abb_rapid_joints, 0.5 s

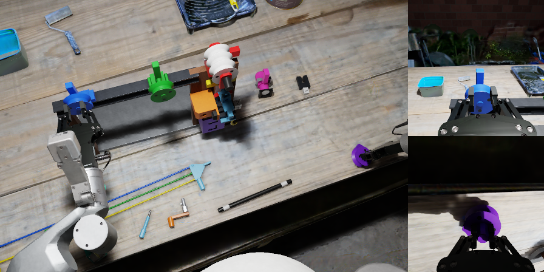R joints 53 95 -79 -81 -111 -44 -44, 324 -527 47, 23 31 -92, -18 94 27, 16. L joints -79 59 83 -130 -84 2 66, 525 172 384, 100 -4 1, -4 -100 1, 24. Camera 119 34 1067, 37 -12 -92, -31 -95 0
T_ROB_R: MoveAbsJ [52.5,94.7,-79.2,-81.3,-111.4,-43.7,-43.6], vmax, fine, tool0;
T_ROB_R: g_MoveTo 15.8;
T_ROB_L: MoveAbsJ [-78.7,58.9,82.9,-130.2,-83.8,2.2,66.5], vmax, fine, tool0;
T_ROB_L: g_MoveTo 24.1;

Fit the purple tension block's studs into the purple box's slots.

T_ROB_R: MoveAbsJ [54.3,97.3,-77.6,-84.2,-106.6,-47.6,-42.8], vmax, fine, tool0;
T_ROB_R: g_MoveTo 0.0;
T_ROB_L: g_MoveTo 24.3;
